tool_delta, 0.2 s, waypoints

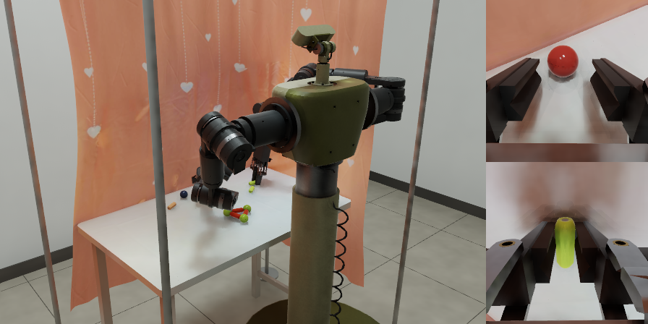R 61 843 2063, -17 98 -3, 49 6 -87, 17. L -167 829 2006, -14 58 81, 98 -1 18, 47. Camera 863, 0 34 94, 100 0 0

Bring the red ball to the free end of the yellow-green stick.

R499501499500500500490 L502498517500500501502
